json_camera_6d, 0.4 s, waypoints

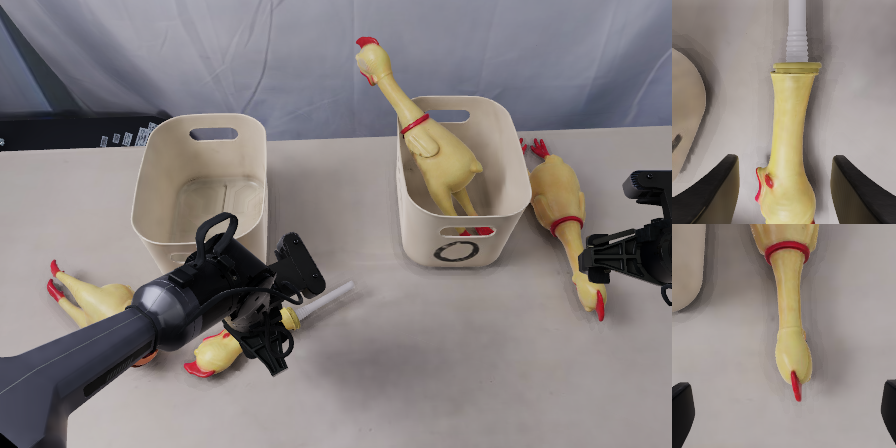R 360 46 683, 0 15 99, 100 0 0, 99. L -104 124 717, -4 35 94, 49 83 -28, 52. Camera 727, 0 -61 -79
{"right": {"position": [0.360, 0.046, 0.683], "rotation": [-0.002, -0.989, 0.149, 1.000, -0.002, 0.001], "gripper": 0.099}, "left": {"position": [-0.104, 0.124, 0.717], "rotation": [0.873, -0.444, 0.204, 0.486, 0.826, -0.284], "gripper": 0.052}}

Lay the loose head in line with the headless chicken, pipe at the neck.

{"right": {"position": [0.360, 0.046, 0.683], "rotation": [-0.002, -0.989, 0.148, 1.000, -0.002, 0.001], "gripper": 0.100}, "left": {"position": [-0.094, 0.124, 0.718], "rotation": [0.908, -0.380, 0.178, 0.417, 0.863, -0.285], "gripper": 0.052}}
